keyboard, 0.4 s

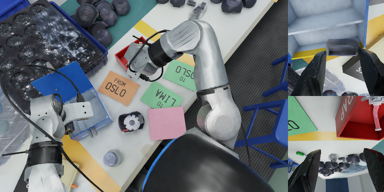R 29 590 352, 29 82 50, -81 -7 59, 55. L -242 574 88, -11 99 -7, 34 -3 -94, 38. Camera 690, 0 95 31, 100 0 0

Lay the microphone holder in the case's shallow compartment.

L> r1 w11 k1 q6 j5 x11
